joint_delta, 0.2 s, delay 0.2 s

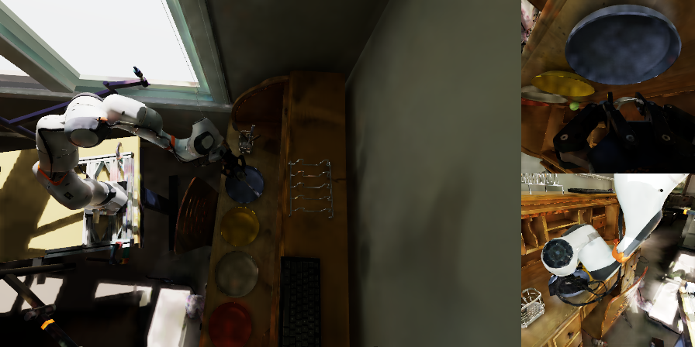R joints 44 40 -36 -111 -56 150 119, 679 10 111, 41 -63 -65, 82 57 -3, 38. Camera 739 -320 1270, 3 28 -96, 99 -13 0

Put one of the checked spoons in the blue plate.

R505589487527474535593462
